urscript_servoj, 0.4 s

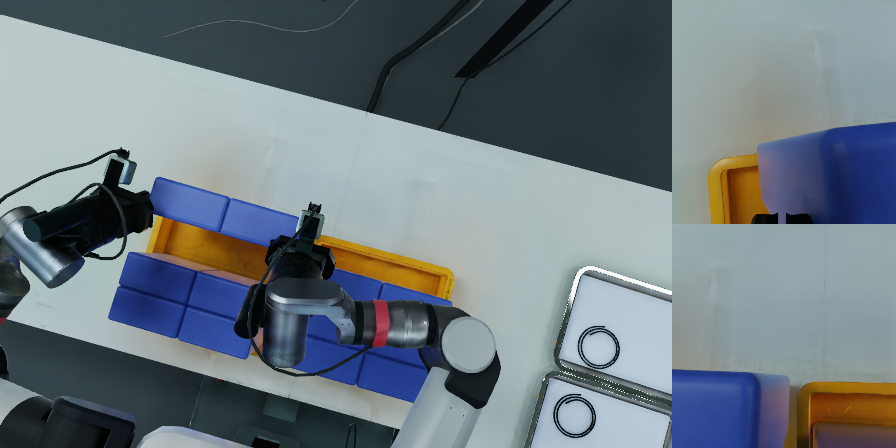R joints -92 -38 63 -121 -48 99 8, 364 5 294, 49 8 -87, 1 -100 -8, 0. L joints -9 69 19 -126 70 72 64, 370 324 283, 48 -22 -85, -13 -97 18, 0. Camera 338 -70 1269, 8 3 -100, 26 -97 -1
servoj([-1.6141, -0.6571, 1.0996, -2.1048, -0.8343, 1.7303, 0.1473]) # right
rq_move(255) # right
servoj([-0.1496, 1.2048, 0.3298, -2.1924, 1.2217, 1.2548, 1.1240]) # left
rq_move(255) # left

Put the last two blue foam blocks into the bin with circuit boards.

servoj([-1.7268, -0.4800, 1.1994, -2.1701, -0.8612, 1.8205, 0.3950]) # right
servoj([0.1877, 1.0670, 0.6564, -2.2955, 1.3504, 1.2708, 1.3182]) # left
